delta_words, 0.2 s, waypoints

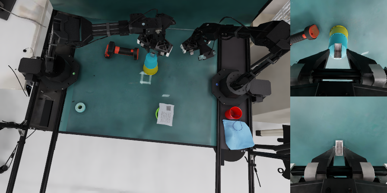R 275 927 488, 1 100 0, -93 1 -37, 18. L 48 785 401, -1 100 -1, 90 0 -43, 40. Camera 949, 1 97 23, 100 -1 0

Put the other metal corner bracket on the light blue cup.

R right 0 close 18 L right 0 tipaway 0 open 2
